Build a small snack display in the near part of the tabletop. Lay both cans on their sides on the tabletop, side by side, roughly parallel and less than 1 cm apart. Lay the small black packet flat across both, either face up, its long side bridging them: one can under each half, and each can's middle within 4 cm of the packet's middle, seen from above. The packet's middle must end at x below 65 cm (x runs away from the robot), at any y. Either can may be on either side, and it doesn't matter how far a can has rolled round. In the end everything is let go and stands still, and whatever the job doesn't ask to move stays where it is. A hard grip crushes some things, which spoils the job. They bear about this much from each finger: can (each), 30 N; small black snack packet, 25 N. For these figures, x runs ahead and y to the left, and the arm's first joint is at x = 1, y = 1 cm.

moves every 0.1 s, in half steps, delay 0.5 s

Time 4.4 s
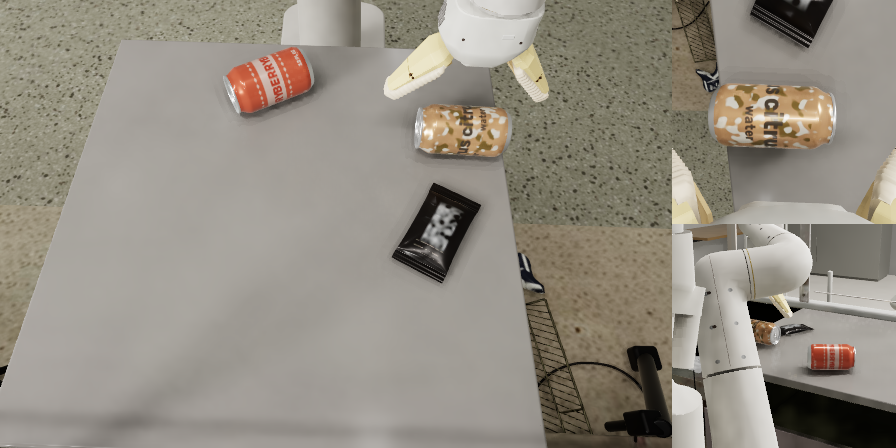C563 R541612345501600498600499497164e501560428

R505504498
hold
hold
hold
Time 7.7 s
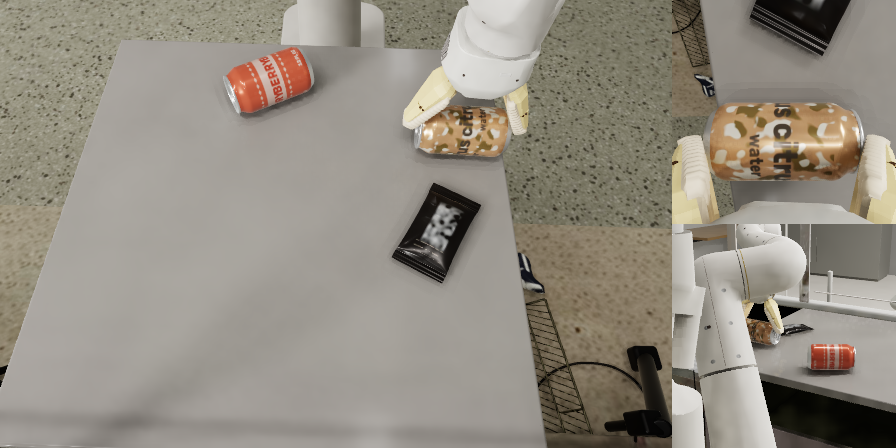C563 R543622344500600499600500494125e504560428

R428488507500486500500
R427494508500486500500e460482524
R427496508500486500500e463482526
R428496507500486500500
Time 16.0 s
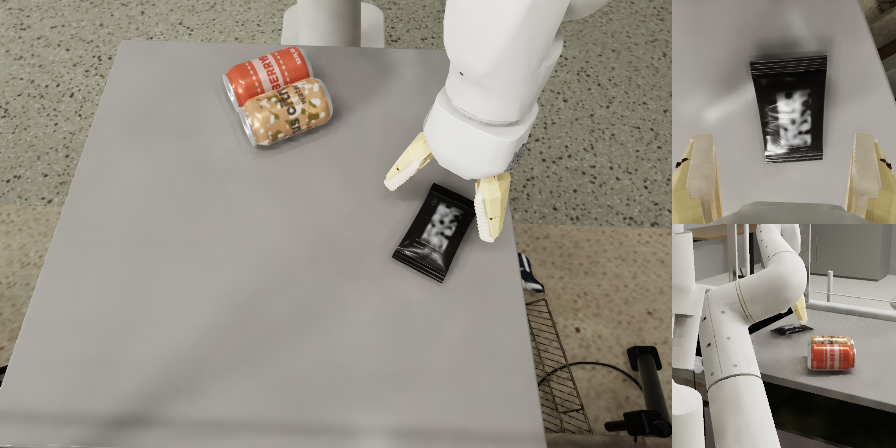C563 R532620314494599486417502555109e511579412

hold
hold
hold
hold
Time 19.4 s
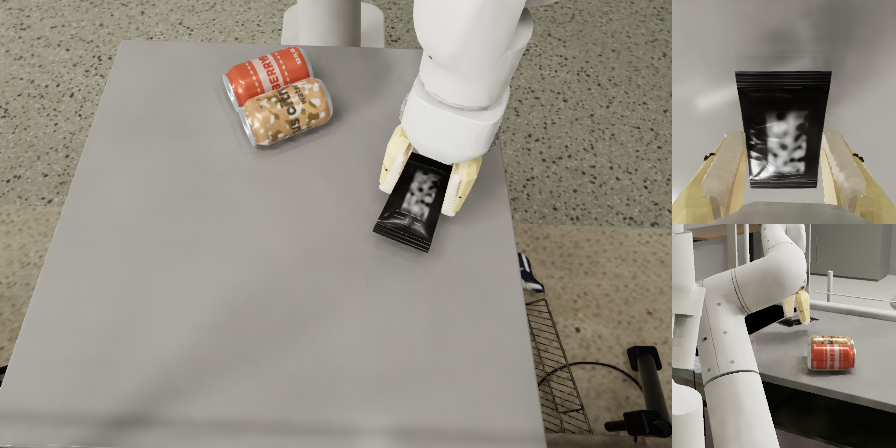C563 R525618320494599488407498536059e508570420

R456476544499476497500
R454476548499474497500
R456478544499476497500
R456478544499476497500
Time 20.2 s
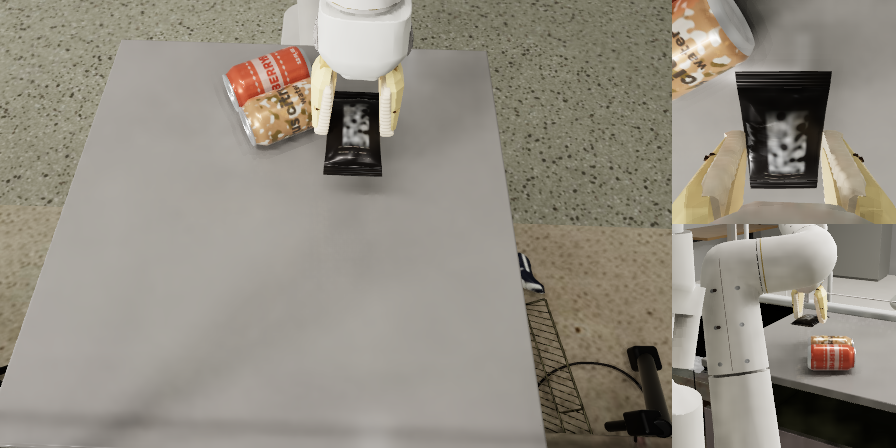C563 R505610338499599488400499500059e483552440

R449480543496478498500
R451490540496480498500
R459498539499480497500
R462500532498484499500
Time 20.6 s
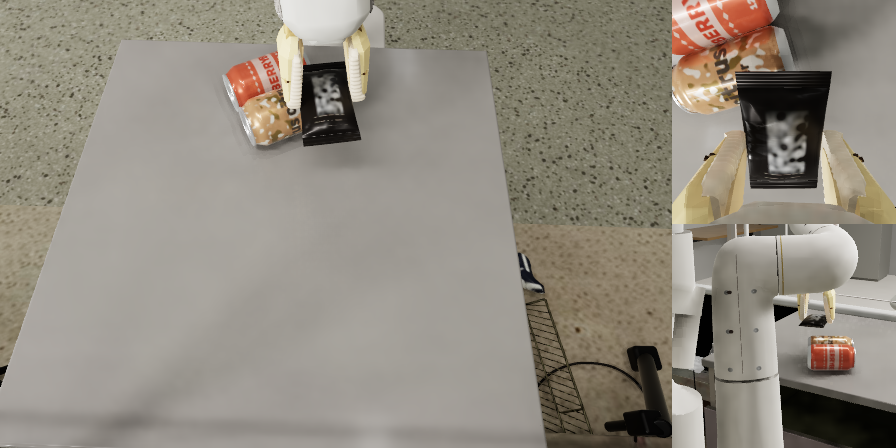C563 R497607347502599488402500482059e470550448

R471500525498488499500
R478500520498492499500
R484506512498494499500
R492512507
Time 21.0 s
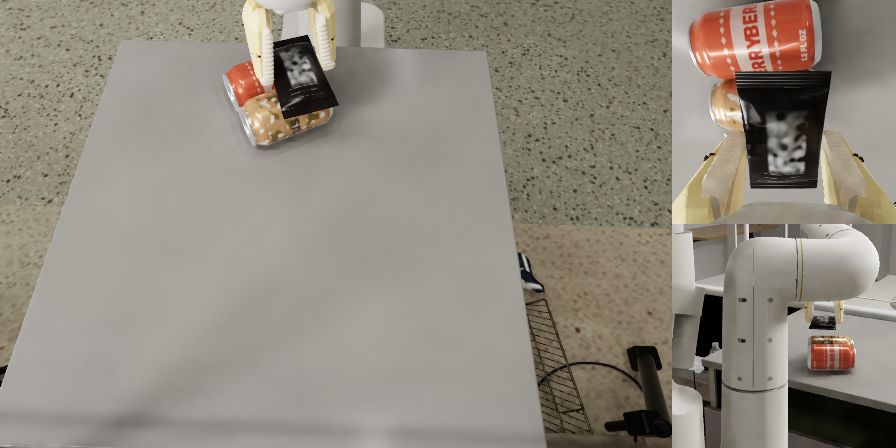C563 R487605355504599488406500465059e458549456

R493514505
R493510505
R494508503500498500500
R495508504
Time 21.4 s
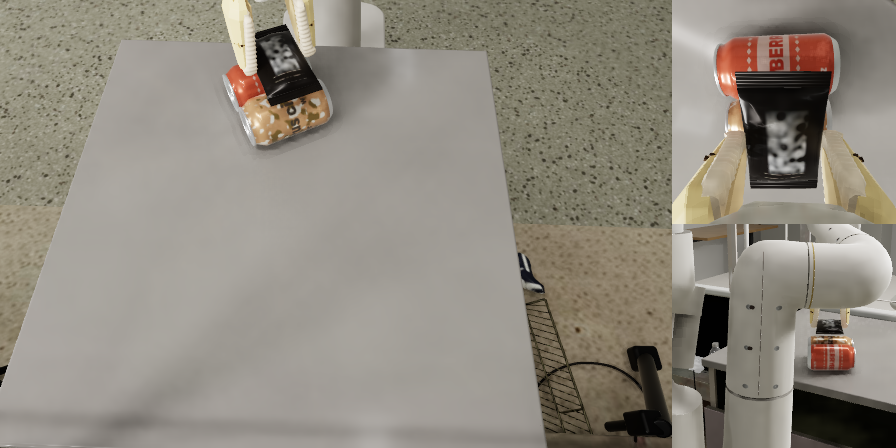C563 R482606360506599487409500458059e452550461

R495510504
R495508504
R496506503500498500500
hold
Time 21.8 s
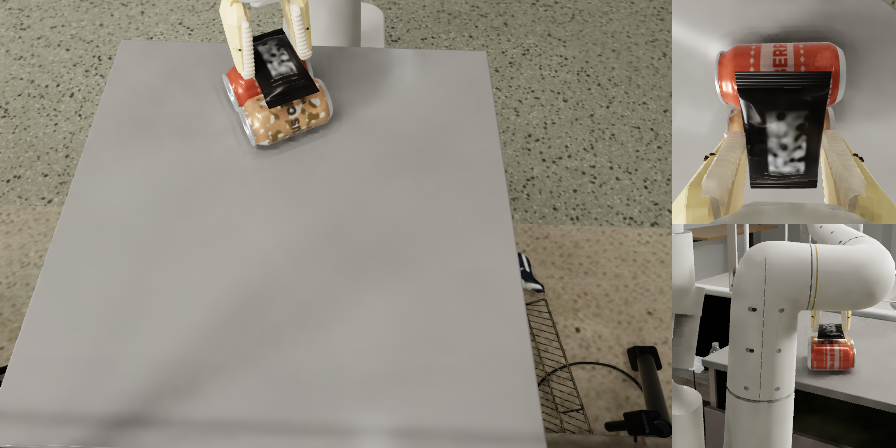C563 R481608361506599487410500456059e450550462

hold
hold
hold
R500504500
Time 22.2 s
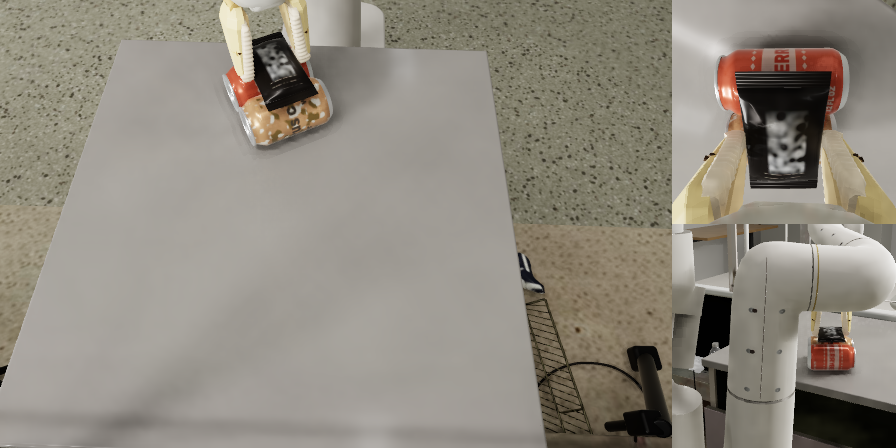C563 R481610361506599487410500455059e450550463

R500508500501502498500
R500510500
R497510501
R500508500500502500500
R500504500
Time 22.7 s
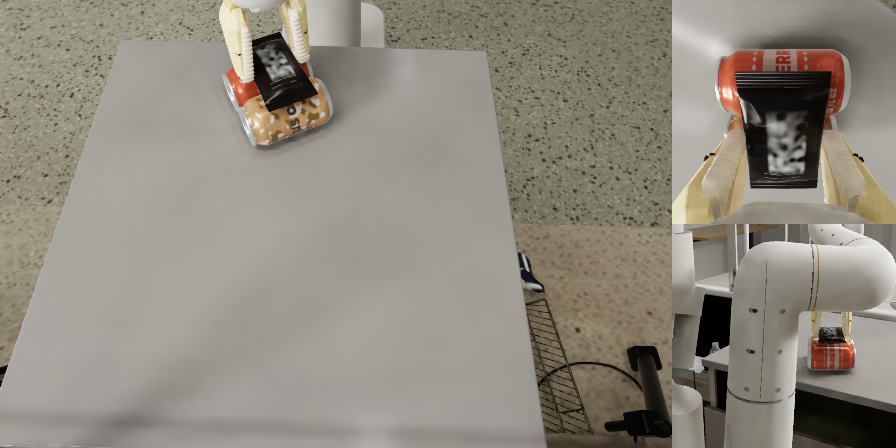C563 R481610361506599487411500455059e450550463

hold
R500502500
R500502500499500502530
R500500500499502502530
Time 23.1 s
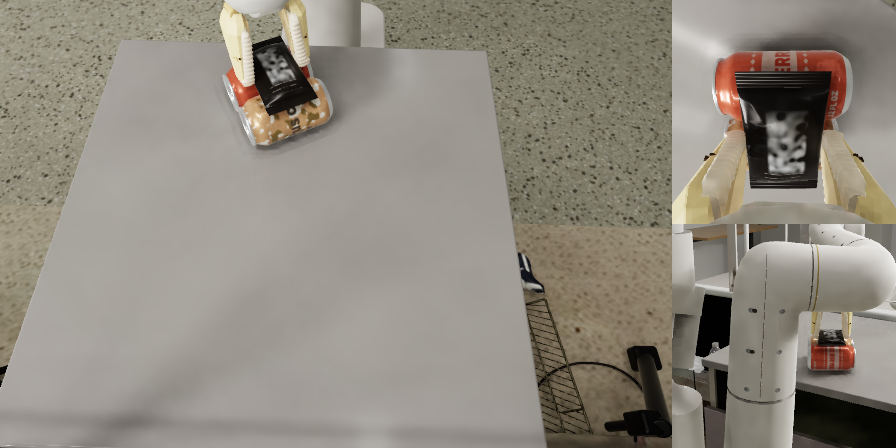C563 R480612361507599488410500456059e450550463

R502500501500500500520
hold
hold
hold
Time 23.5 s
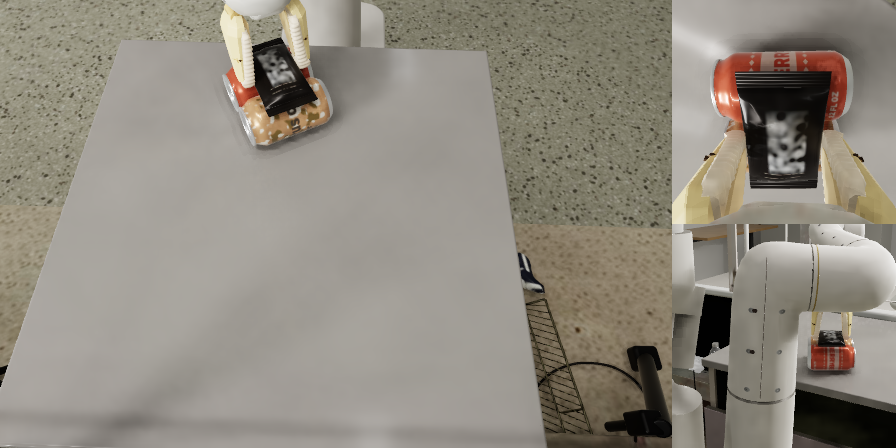C563 R480612361506599487410500456064e449550463

hold
R500468500500502500518
R500436500500502500518
R503418495498500499528
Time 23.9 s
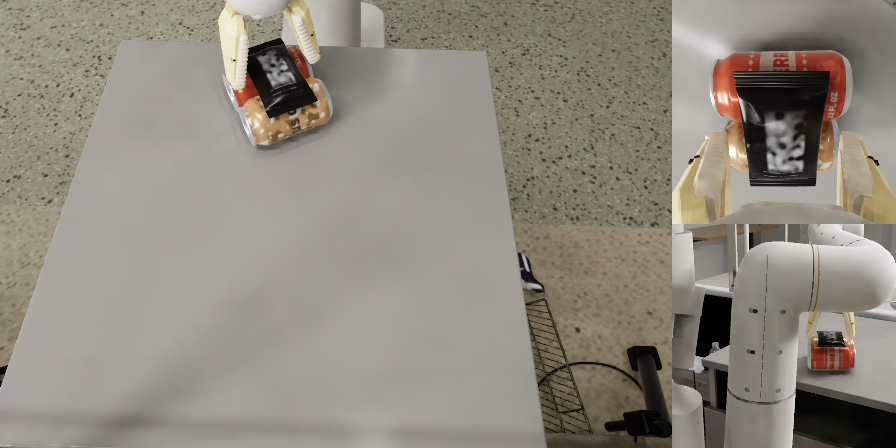C563 R481612361506599487410500456088e449550463

R505420496498498499519
R506452497498498499511
R508486498
R505500498
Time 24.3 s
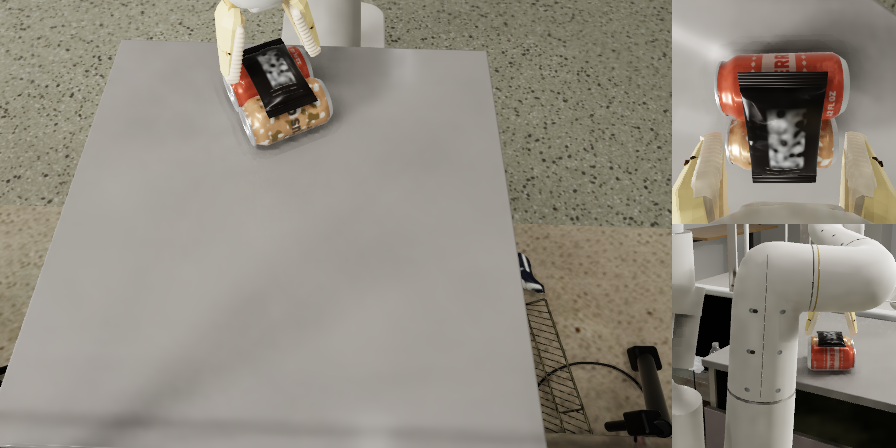C563 R480608362506599488410500457099e450550463

R505500498
R505500498
R505498498
hold
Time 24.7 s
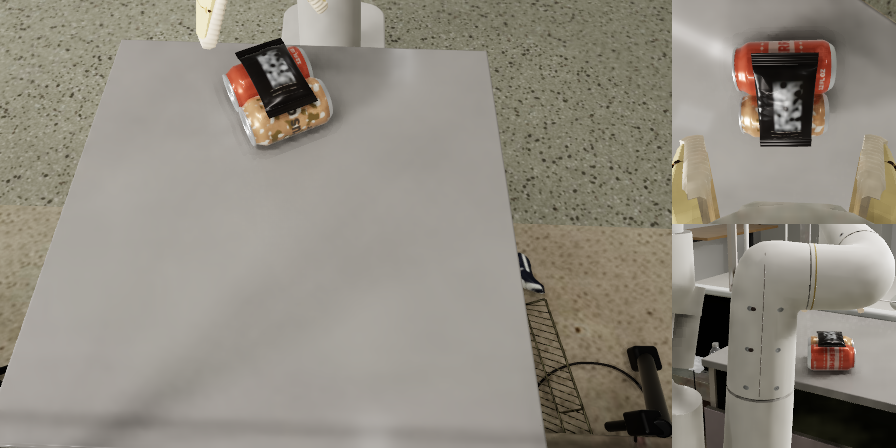C563 R480596362506599487410500457122e451550462

hold
hold
hold
hold
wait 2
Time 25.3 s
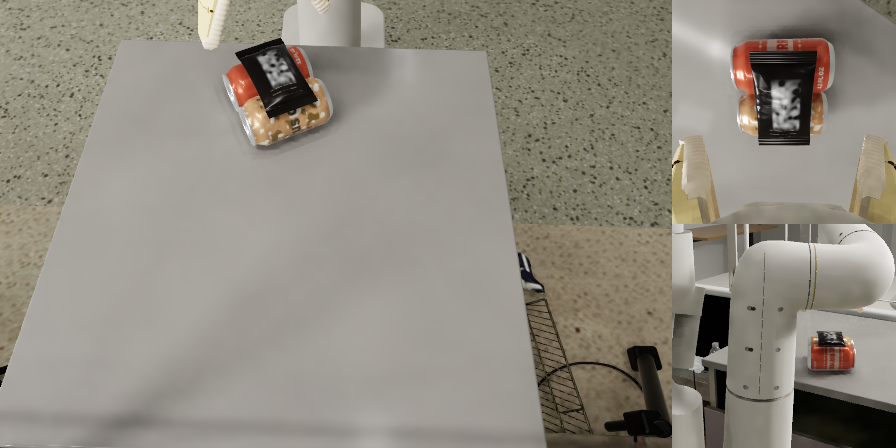C563 R480596361506599487410500457123e451550461

hold
hold
hold
hold
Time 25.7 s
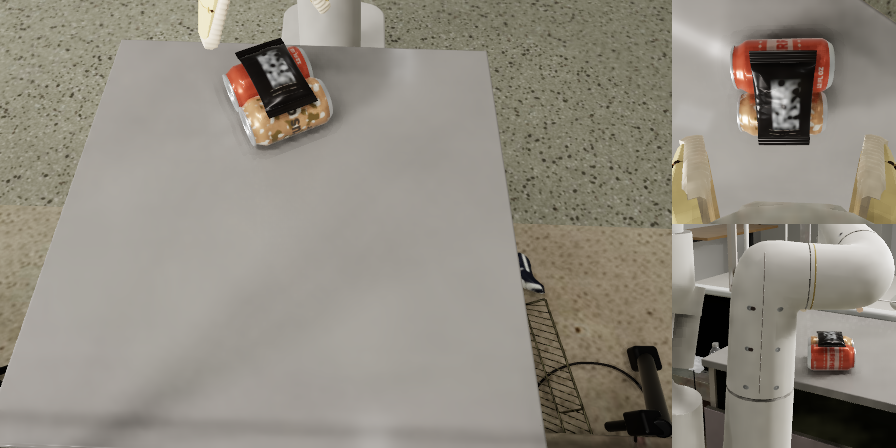C563 R481596361506599487410500457123e451550461

hold
hold
hold
hold
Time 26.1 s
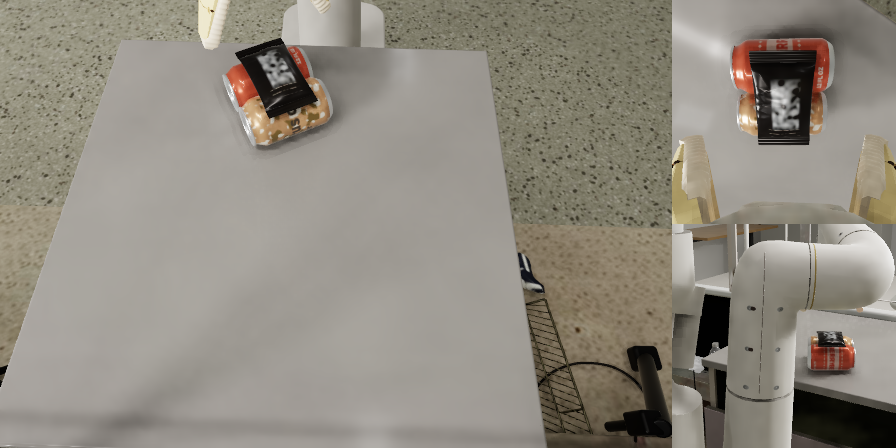C563 R481596361506599487410500457123e451550461

done
